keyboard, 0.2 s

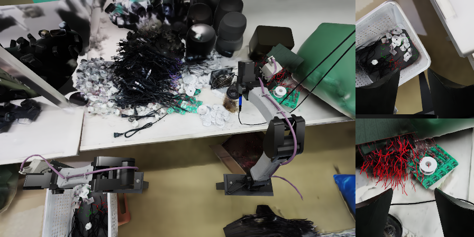R 414 751 481, 86 30 40, 42 -1 -91, 73. L -538 860 59, -59 77 24, 38 0 92, 49. Camera 920, -1 93 37, 100 2 0

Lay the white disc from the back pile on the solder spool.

R> a22 r2 w1 q5 L> d12 r10 w24 e5
